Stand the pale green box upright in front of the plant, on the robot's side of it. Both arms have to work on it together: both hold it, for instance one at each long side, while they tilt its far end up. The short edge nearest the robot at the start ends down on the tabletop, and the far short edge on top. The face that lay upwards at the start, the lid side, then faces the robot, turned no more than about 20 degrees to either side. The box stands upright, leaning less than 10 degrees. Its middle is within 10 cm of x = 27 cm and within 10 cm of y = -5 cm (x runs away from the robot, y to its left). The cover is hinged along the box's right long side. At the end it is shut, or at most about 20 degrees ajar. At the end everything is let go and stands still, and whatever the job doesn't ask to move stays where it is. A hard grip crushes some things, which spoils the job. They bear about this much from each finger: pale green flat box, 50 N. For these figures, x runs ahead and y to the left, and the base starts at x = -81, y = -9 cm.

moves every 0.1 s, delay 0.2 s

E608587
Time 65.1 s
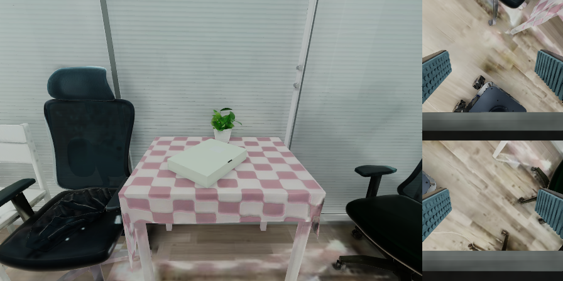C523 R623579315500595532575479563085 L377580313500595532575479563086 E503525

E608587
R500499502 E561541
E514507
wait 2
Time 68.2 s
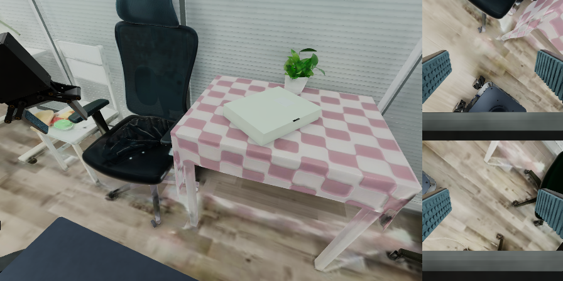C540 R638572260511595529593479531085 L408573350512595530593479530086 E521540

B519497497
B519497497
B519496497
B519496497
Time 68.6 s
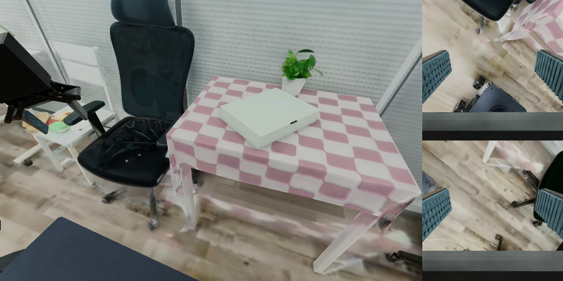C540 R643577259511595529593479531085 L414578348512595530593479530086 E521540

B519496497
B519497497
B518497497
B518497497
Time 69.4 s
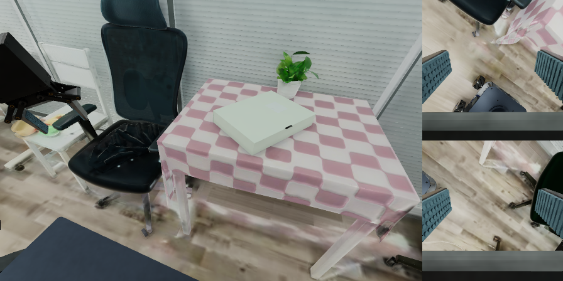C540 R644574262511595530593479531085 L414574351512595530593479531086 E521540

B519497496
B519497497
B519497497
B519497497
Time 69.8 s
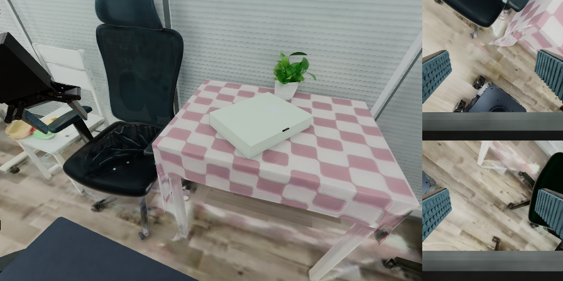C540 R643574265511595530593479531085 L413574353512595530593479531086 E521540

B519496497
B518496497
B518496497
B519497497
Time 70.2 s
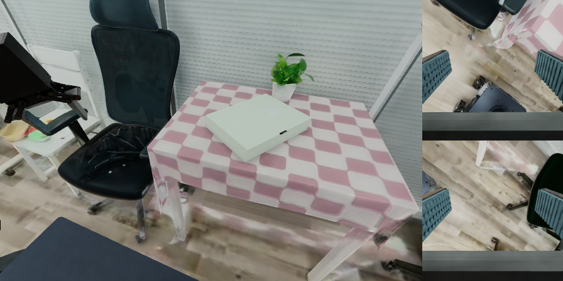C540 R640577262511595530593479531085 L411578352512595530593479531086 E521540

B519497497
B519497497
B519497497
B519496497
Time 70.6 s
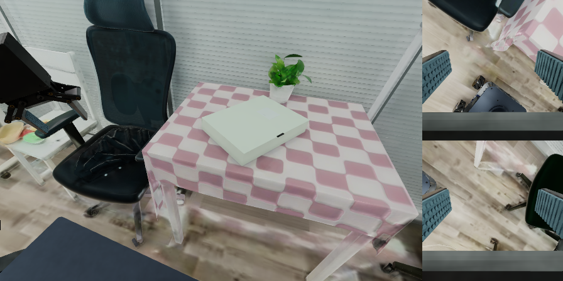C540 R642574260511595529593479530085 L413575351512595529593479530086 E521540

B519496497
B519496497
B519497497
B519497497
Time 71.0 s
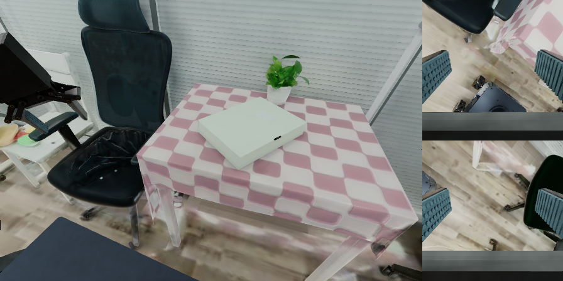C540 R643573261511595530593479531085 L413574350512595530593479531086 E521540

B519497496
B518497496
B518496497
B518496497
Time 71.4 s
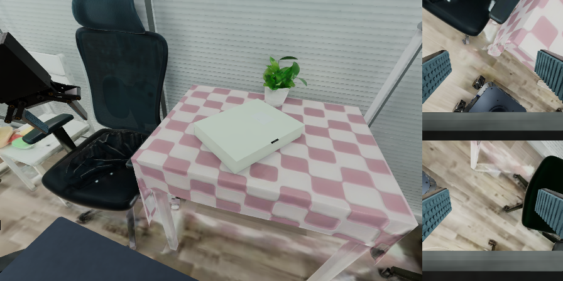C540 R648575260511595530593479531085 L418575349512595530593479531086 E521540

B519496497
B519497497
B519497497
B519497497
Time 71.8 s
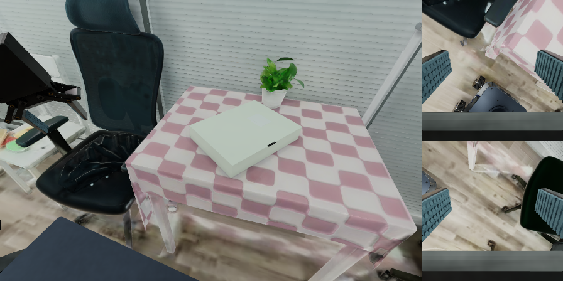C541 R644575262511595530593479532085 L413576350512595530593479531086 E521540

B519497497
B519497497
B519497497
B519496497
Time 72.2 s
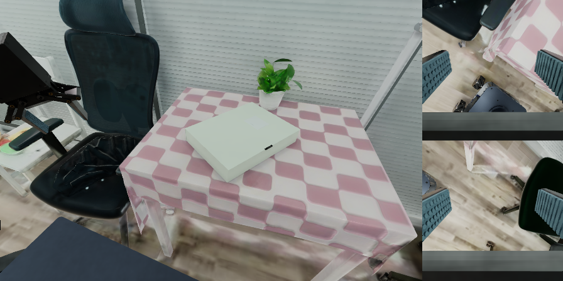C540 R642574265511595529593479531085 L413575355512595530593479530086 E521540

B519496496
B519496497
B519497497
B518497497
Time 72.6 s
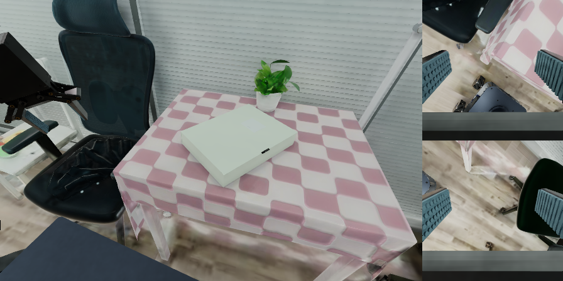C540 R644572262511595529593479530085 L415573353512595529593479530086 E521540

B518497497
B518497497
B519497497
B519497497
